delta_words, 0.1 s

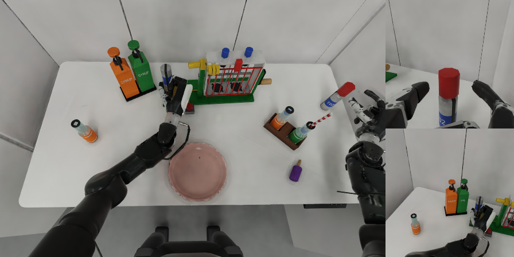R 581 571 377, -38 7 92, 92 -3 39, 55, tips 3 111 186, 5 189 179, 0 118 110, -25 125 117, -49 124 113. L -88 625 464, -69 1 73, 73 -2 69, 14, tips 3 135 185, 4 165 183, 10 119 114, 34 124 118, 58 125 113. Camera 717, 3 92 40, 100 -3 0

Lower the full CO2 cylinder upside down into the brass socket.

R right 0 tipaway 0 open 6t500500500i500499500 L down 1 tipaway 0 open 36t501496502i500503501
